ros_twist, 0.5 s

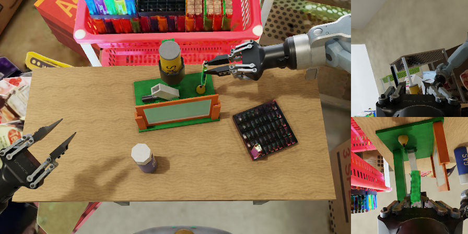R 503 -76 675, -2 96 -27, -99 2 13, 21. L 321 194 800, 61 -76 22, -69 -65 -32, 33. Camera 136 -29 1364, 34 4 -94, -1 -100 -4

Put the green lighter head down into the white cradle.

right_twist: {linear: {x: -0.043, y: 0.015, z: 0.117}, angular: {x: 0.14, y: 0.45, z: -0.06}}
right_gripper: {position: 0.000}
left_twist: {linear: {x: 0.015, y: 0.024, z: -0.015}, angular: {x: -0.06, y: 0.09, z: 0.13}}
left_gripper: {position: 0.034}
